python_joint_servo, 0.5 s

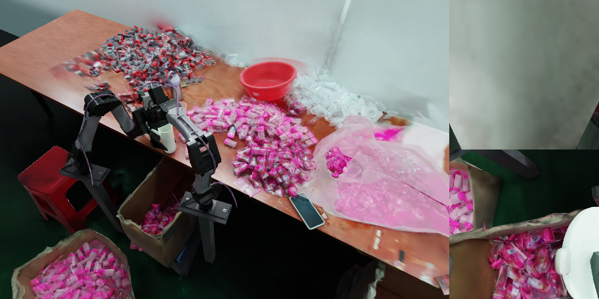R joints 53 79 77 -43 -24 1, 159 9 237, 6 76 -65, 89 -34 -31, 87. L joints -32 125 45 75 74 5, 248 -28 49, -27 -96 -3, -96 27 1, 63. Camera -550 -580 1155, 60 19 -78, 31 -95 0
right.servo_j([0.923, 1.384, 1.340, -0.748, -0.417, 0.026])
right.gripper.move(0.087)
left.servo_j([-0.552, 2.190, 0.777, 1.315, 1.289, 0.091])
left.gripper.move(0.063)

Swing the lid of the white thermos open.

right.servo_j([0.921, 1.360, 1.341, -0.749, -0.405, 0.036])
left.gripper.move(0.022)
